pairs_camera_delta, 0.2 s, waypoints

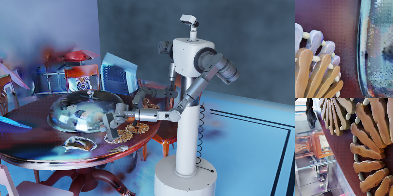R -101 161 1954, -24 73 -64, 11 68 72, 94. L -281 221 1796, -40 31 86, -29 -93 20, 94. Camera 882, 0 -94 -34

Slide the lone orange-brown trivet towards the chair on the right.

R: position x=+4 y=+0 z=+7 rotation rx=+0.1 ry=-0.8 rz=-0.4 grip=+1 | L: position x=+0 y=+0 z=+0
